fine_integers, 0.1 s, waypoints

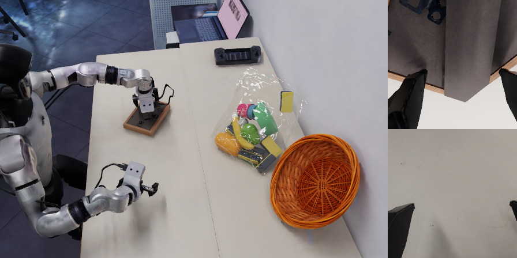R 310 -133 54, 44 69 -58, 84 -55 -2, 83. L 368 235 44, 1 24 -97, -100 7 1, 66. Camera 328 -782 979, 15 66 -73, 97 -23 -1
31036,-13312,5366,-21576,-11488,-11036,8280,36826,23510,4377,-20184,21587,2560,6558

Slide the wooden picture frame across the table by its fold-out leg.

31037,-13312,5367,-21576,-11487,-11037,8280,36669,23527,3280,-20255,21701,2546,2498
